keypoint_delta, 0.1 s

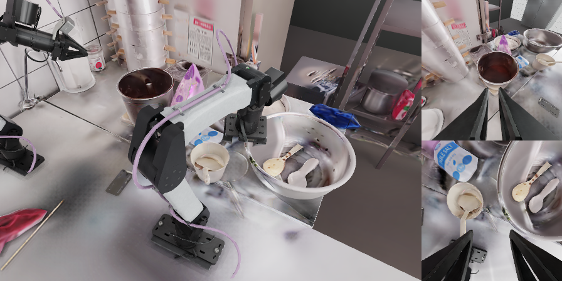R 99 567 559, 1 96 28, 100 2 -9, 58. L -412 472 869, 81 48 32, 38 -1 -93, 15. Camera 783, 1 71 70, 100 -2 0

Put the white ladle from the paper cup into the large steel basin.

R464509487470499466479513481 L500500500498500504501500496
